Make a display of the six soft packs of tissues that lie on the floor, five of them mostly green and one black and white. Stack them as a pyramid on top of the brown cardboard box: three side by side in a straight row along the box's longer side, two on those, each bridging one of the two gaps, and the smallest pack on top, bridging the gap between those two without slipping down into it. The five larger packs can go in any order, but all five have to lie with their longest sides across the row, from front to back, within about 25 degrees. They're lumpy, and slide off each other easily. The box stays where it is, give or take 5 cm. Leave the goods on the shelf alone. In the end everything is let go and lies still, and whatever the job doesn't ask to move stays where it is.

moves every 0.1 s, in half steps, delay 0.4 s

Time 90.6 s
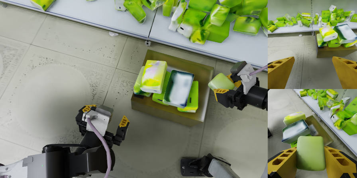C572 R568643302443563553569502572052 L481646278530545584594501466093

R440472507504486497490 L482504499
R450478507504490497490 L484502499
R455484509506490497490 L486502501
R454486507506490499490 L488502500
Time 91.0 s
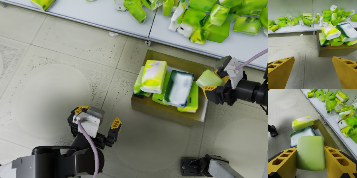C572 R557640303437563545560503580052 L475647277530544584594501466093

R464486503506492499490 L490502500
R472490501504494499490 L494502499
R476494502504494497490 L496502501
R478496502502494498490
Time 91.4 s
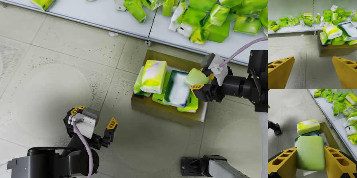C572 R547640304433564539553503585052 L473647277530544585594501466093

R480496502
R482494501504496497490
R482494501504496499490
R482496501504496499490
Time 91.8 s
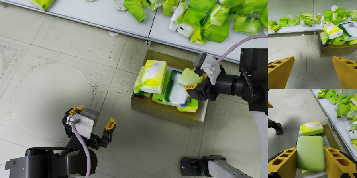C572 R543640304431563536548503587052 L472647277530544585594502466093

R486496503
R490498500
R494498501
R496496499
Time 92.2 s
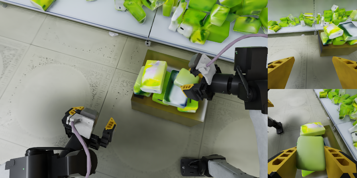C572 R540641305431564534546502589052 L472647277530544585594502466093

R496496499
R496496499
R498494500
R500496498
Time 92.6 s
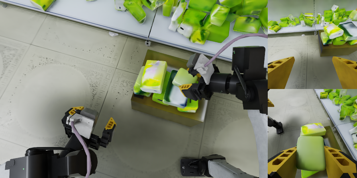C572 R539641305430563533545502589052 L472647277530544585594502466093

R500494500
R500494498
R500494498
R500494500
